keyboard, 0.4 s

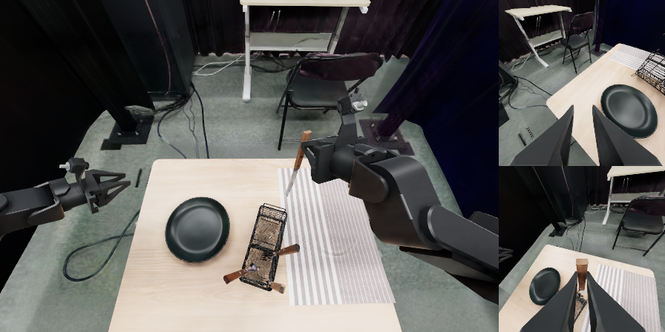R 122 336 243, -39 55 74, 92 19 35, 13. L -344 498 243, 66 47 59, 67 0 -74, 28. Base. Camera 701, 0 87 50, 100 0 0

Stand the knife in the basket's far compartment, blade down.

R> a30 f1 s37 i7 q5 l2 x13
